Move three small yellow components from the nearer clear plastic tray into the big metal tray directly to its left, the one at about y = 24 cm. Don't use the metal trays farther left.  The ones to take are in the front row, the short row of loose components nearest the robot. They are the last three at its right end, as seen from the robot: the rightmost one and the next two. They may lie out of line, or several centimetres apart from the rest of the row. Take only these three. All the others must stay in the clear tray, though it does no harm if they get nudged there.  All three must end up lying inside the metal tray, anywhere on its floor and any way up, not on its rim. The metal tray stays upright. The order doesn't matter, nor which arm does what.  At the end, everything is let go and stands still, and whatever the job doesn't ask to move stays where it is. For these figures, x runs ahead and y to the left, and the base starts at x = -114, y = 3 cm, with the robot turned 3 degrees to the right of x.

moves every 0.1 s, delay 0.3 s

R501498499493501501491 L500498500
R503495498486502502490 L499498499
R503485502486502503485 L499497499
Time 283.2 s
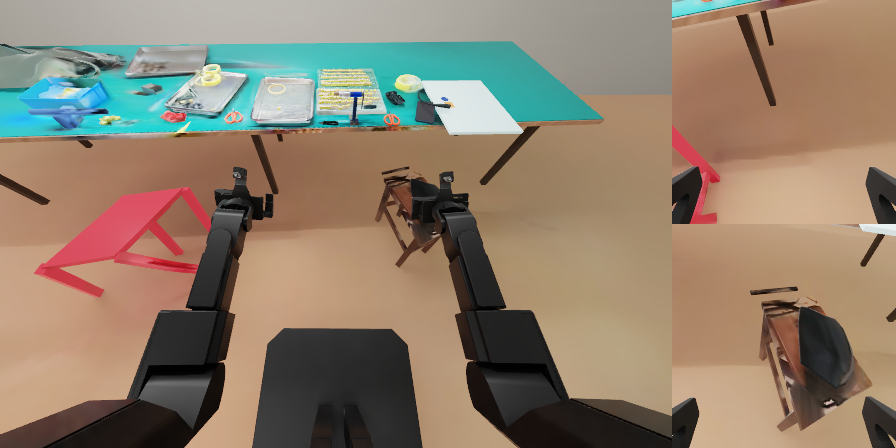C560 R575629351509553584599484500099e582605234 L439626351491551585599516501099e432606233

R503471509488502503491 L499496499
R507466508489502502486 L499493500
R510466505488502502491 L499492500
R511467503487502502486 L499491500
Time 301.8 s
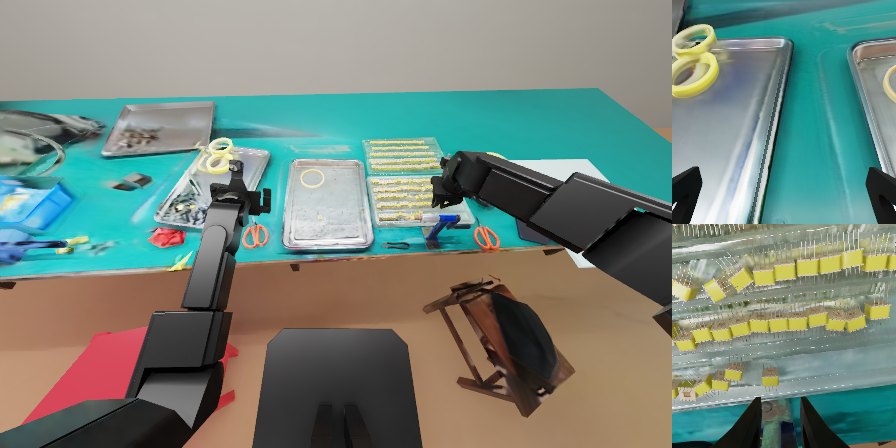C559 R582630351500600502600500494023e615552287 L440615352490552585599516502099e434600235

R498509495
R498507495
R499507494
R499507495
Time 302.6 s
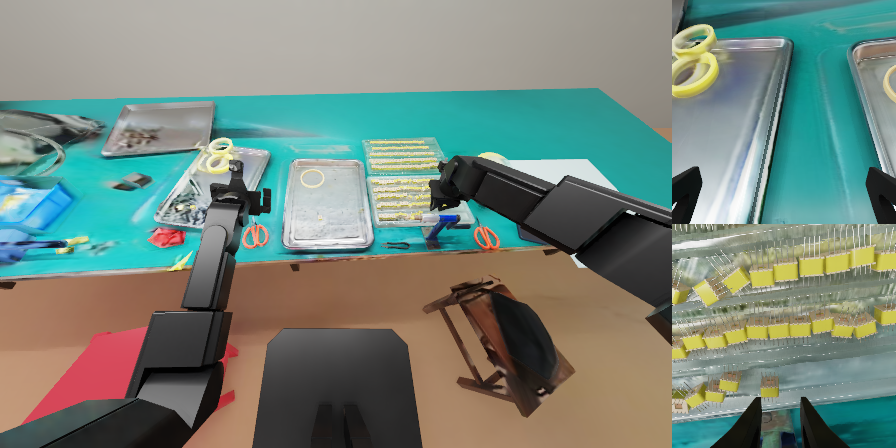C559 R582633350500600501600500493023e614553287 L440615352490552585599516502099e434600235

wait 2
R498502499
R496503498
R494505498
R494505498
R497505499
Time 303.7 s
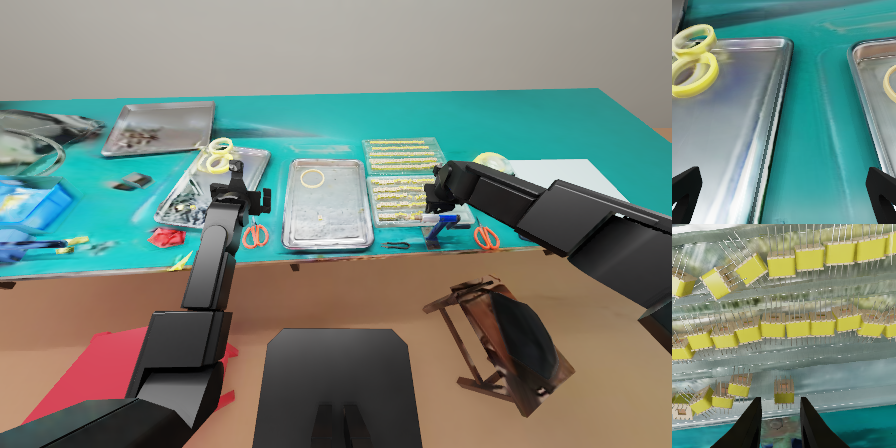C559 R580636349499600501600501494023e612555287 L440615352490552585599516502099e434600235

R500506500
R501505499
R501504499
R501502499500501499495
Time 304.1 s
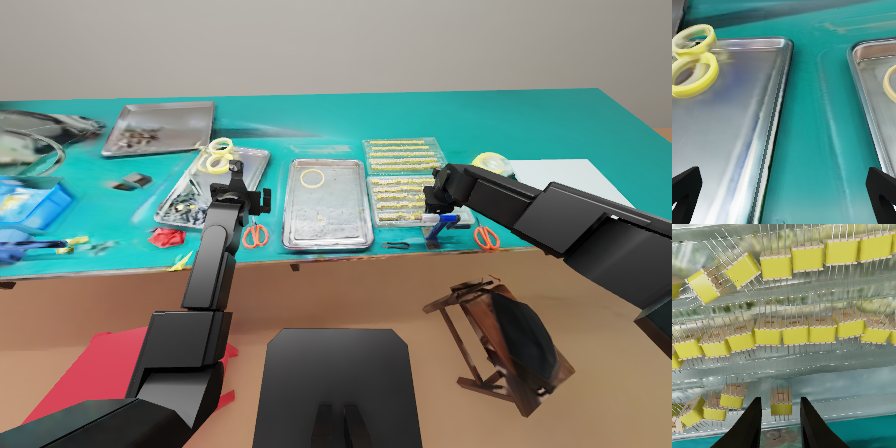C559 R580639349500600501600501493023e611556287 L440615352490552585599516502099e434600235

R500501500500501499495
R499500500500500500492
R499500500500499500492
R501500500500500500493
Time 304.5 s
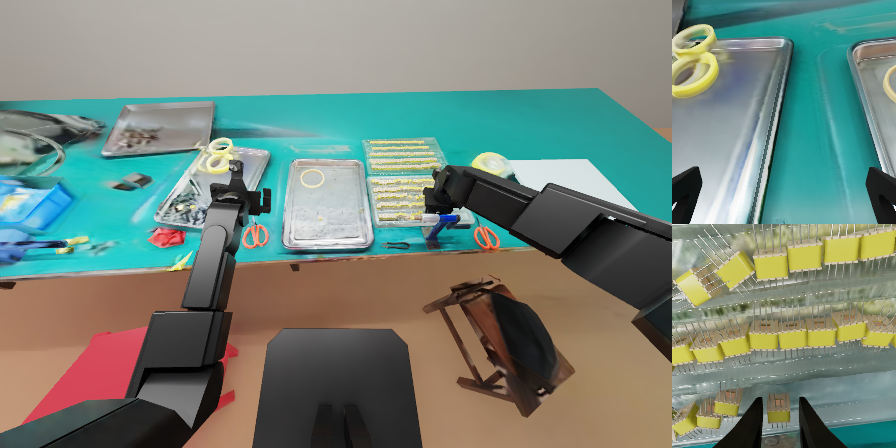C559 R580640348500600500600500493018e611556287 L440615352490552585599516502099e434600235

R501500500500500500495
R501500500500500500495
R501500500500500500495
R501500500500500500506
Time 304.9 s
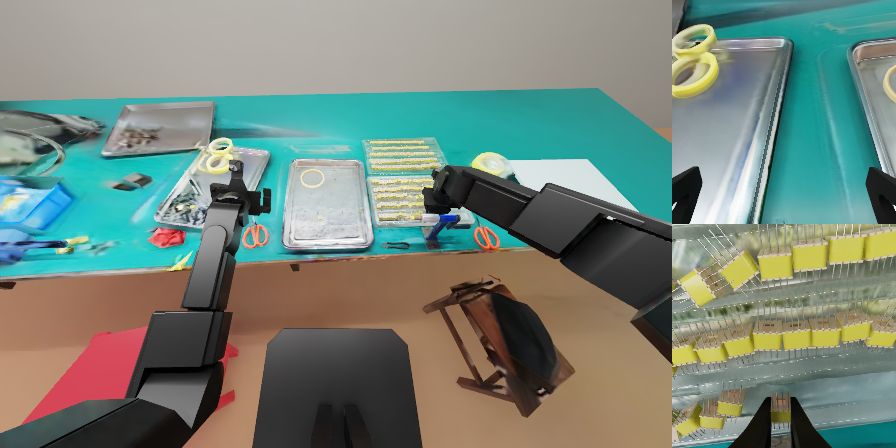C559 R580640349500600500600500493011e611556287 L440615352490552585599516502099e434600235

R502498502
R503496504
R503492506
R504488508
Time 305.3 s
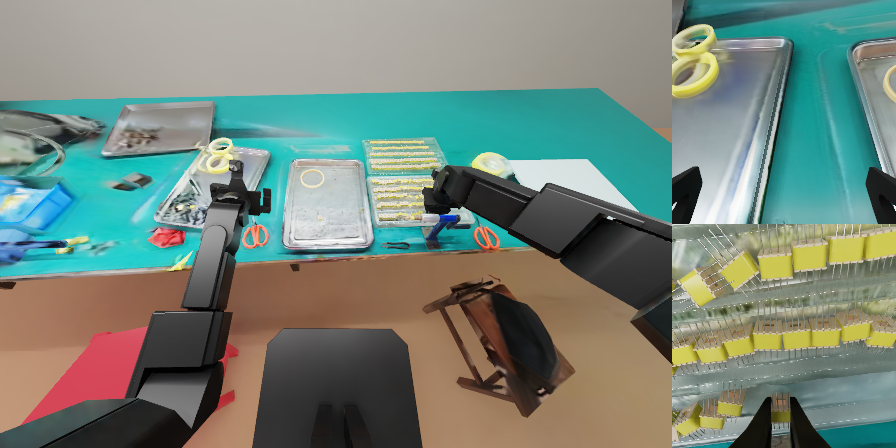C559 R580640349500600500600500493011e611556287 L440615352490552585599516502099e434600235

R503481507
R502476506
R499467506503499500495
R497461506504499500495
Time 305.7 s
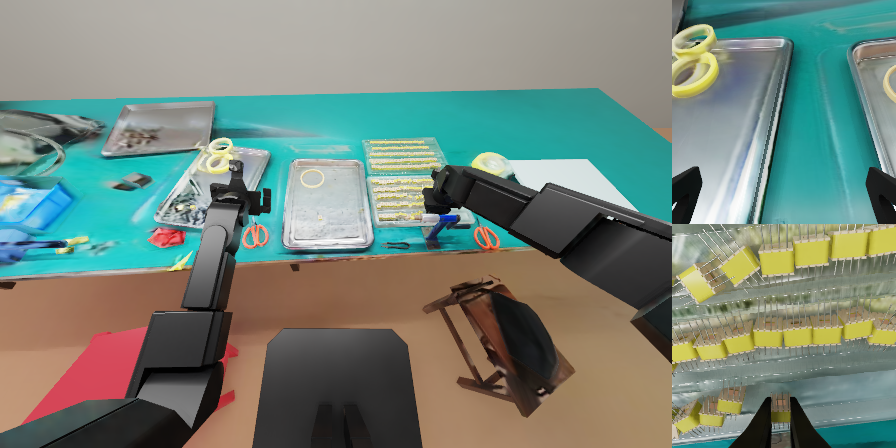C559 R580640347500600498600500493006e611556287 L440615352490552585599516502099e434600235

R495469507504498500495
R495481508504498500495
R498488508503499500495
R499490508503499500506
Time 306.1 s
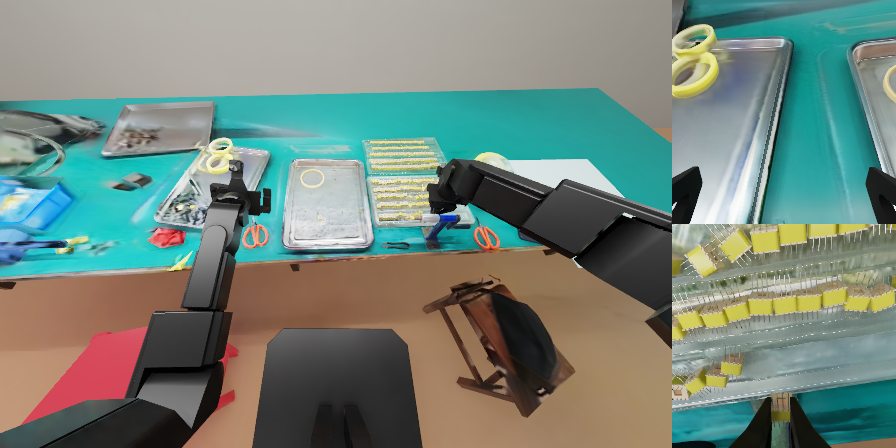C559 R580632346500600498600500492010e614554286 L440615352490552585599516502099e434600235

R499490508
R499490507
R500490507
R501493505
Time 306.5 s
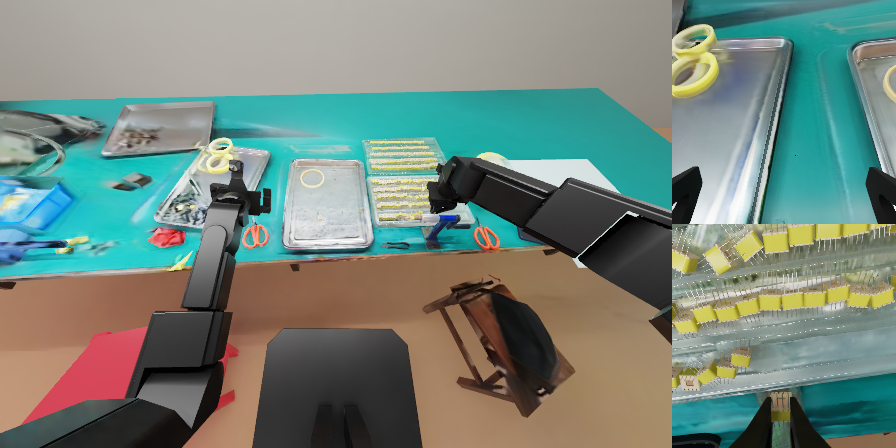C559 R579631346500600498600500492010e615553286 L440615352490552585599516502099e434600235

R502497502
hold
hold
hold
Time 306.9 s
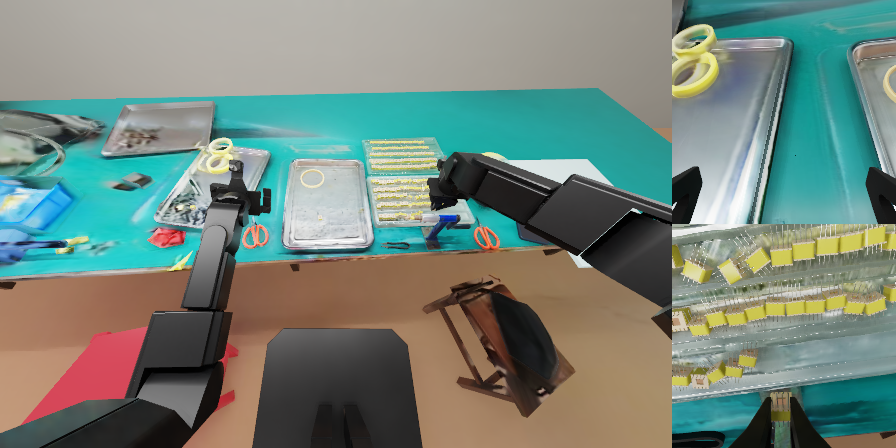C559 R579629348500600500600500493011e615552287 L440615352490552585599516502099e434600235

R489499500
R479497500
R465496500
R454496501500497502500
R455496501500497502500
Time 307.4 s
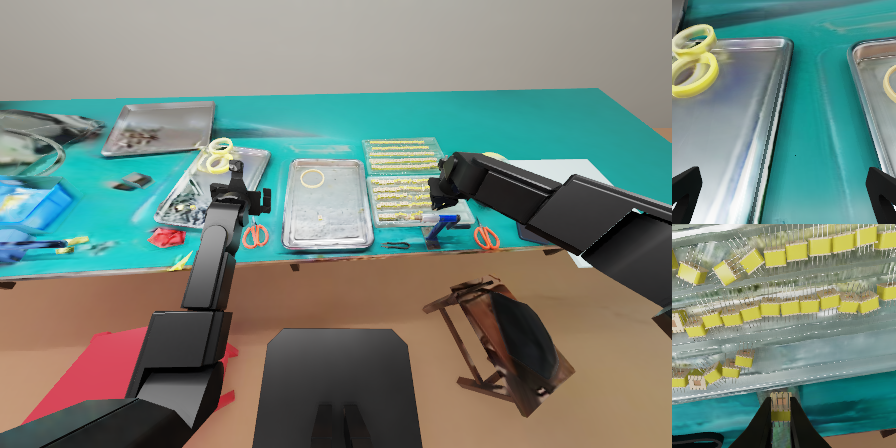C559 R580628348501600500600499490011e614552287 L440615352490552585599516502099e434600235

R459497501
R460498500
R455498500e474500517
R452499500500497501500e472500518
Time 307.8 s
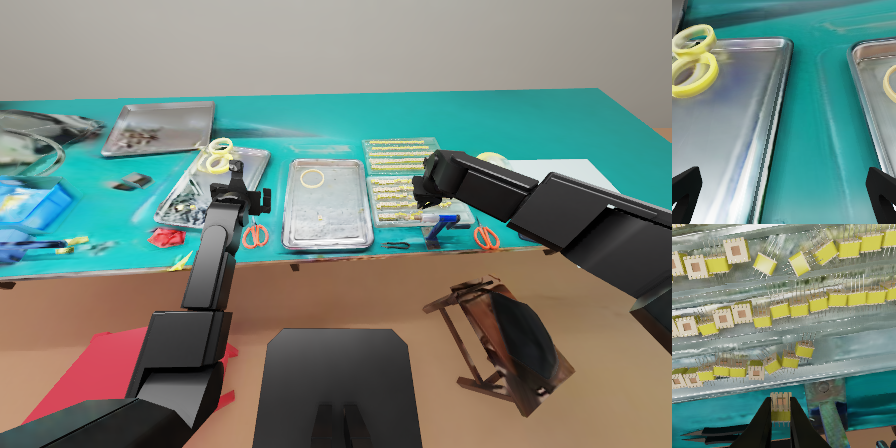C559 R566627348501600500600499491011e607554291 L440615352490552585599516502099e434600235

R455498500
R456500500
R457502499
R457501500
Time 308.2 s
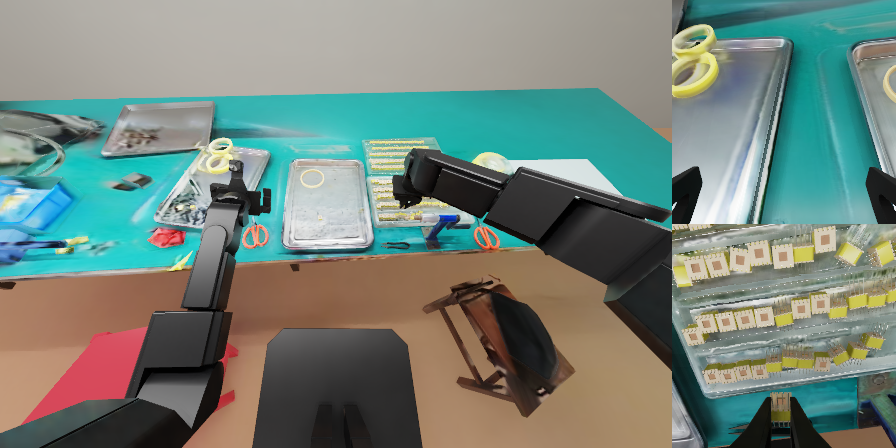C559 R550626348500600500600500492011e598555297 L440615352490552585599516502099e434600235

R460501501
R462501502
R461501502
R461502501
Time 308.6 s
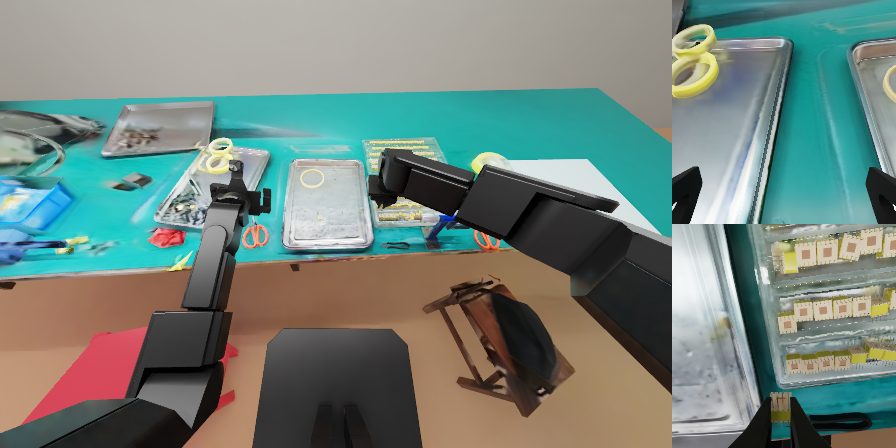C559 R534626347500600501600500494011e587557301 L440615352490552585599516502099e434600235

R461505501e463498510
R462508501e461498508
R464508501
R474517500
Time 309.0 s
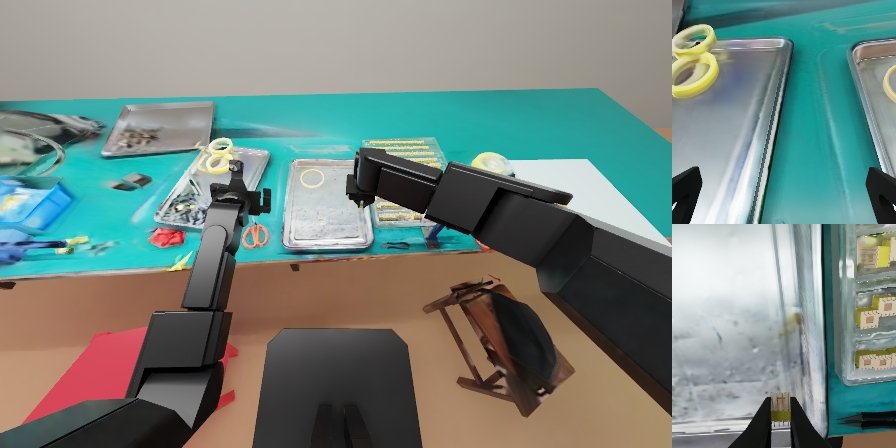C559 R519627347499600501600501494011e574557304 L440615352490552585599516502099e434600235

R484526499
R496530497497502499500
R501530492496503499500
R500526489496503500500
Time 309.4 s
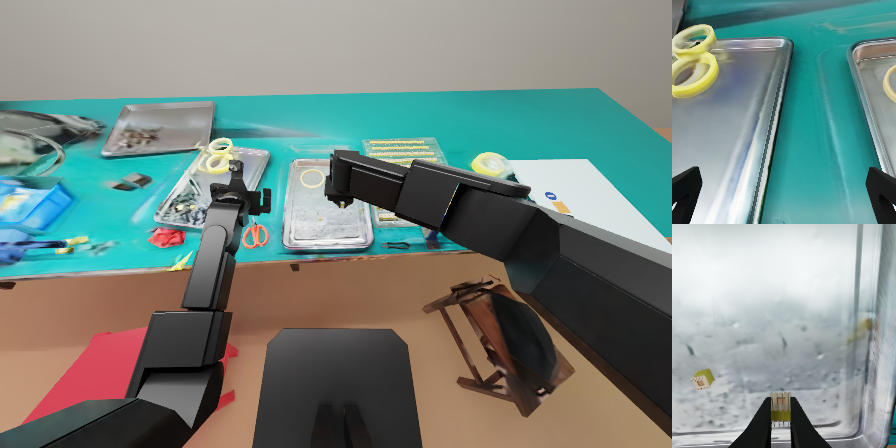C559 R507629349500600504600500496011e563558305 L440615352490552585599516502099e434600235

R497521489496501501500
R496516490497501501500
R497514490497502501500
R496514489496501501500
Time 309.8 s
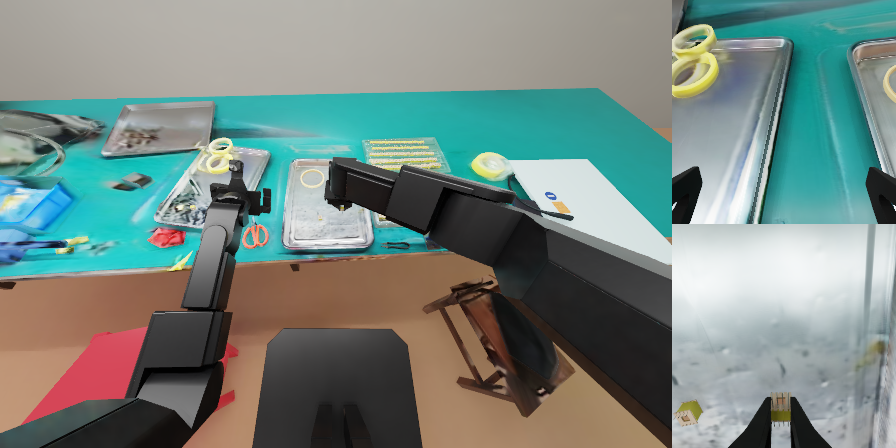C559 R508636350501600503600499495011e560560304 L440615352490552585599516502099e434600235

R496514489496501501500
R496512489497501501514
R496511489497501501514
R496510489496501501510
